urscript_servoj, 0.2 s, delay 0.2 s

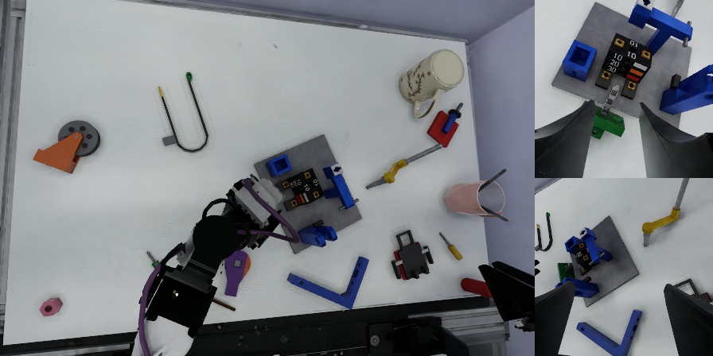R joints -33 33 53 -51 -40 12, 198 -297 267, 91 19 -38, -3 -86 -50, 82. L joints -27 81 38 22 26 -8, 318 58 133, 55 -77 -32, -72 -63 28, 41. Camera 297 199 700, 12 -23 -97, -2 -97 23
servoj([-0.5744, 0.5686, 0.9306, -0.8825, -0.7033, 0.2180]) # right
rq_move(0) # right
servoj([-0.4659, 1.4217, 0.6681, 0.3796, 0.4590, -0.1376]) # left
rq_move(129) # left

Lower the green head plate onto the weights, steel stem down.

servoj([-0.5344, 1.3939, 0.7362, 0.1637, 0.2301, -0.4559]) # left
rq_move(126) # left
